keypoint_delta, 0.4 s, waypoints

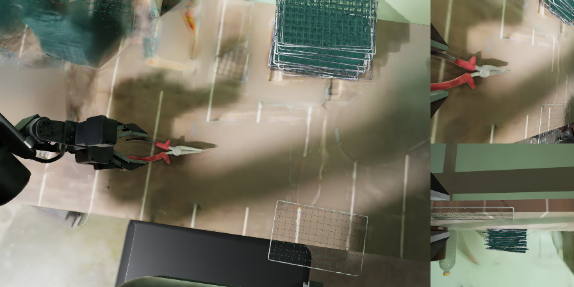R 188 886 -141, 17 18 97, 3 -98 18, 38. L -151 866 130, 71 71 -2, -3 0 -100, 47. Camera 907, 0 99 16, 100 0 0

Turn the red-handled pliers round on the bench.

R502504500500502500500494501 L501520506498501503502501483
